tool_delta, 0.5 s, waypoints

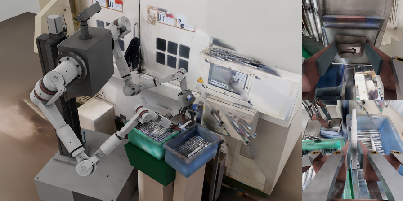R 141 1151 1416, 63 68 38, 59 -10 -80, 11. L 229 1270 1633, 16 96 -21, 82 -1 57, 55. Camera 1333, 0 56 83, 100 0 0

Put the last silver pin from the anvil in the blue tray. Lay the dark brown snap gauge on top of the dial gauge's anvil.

R454556586515480499489 L501500501500500500507
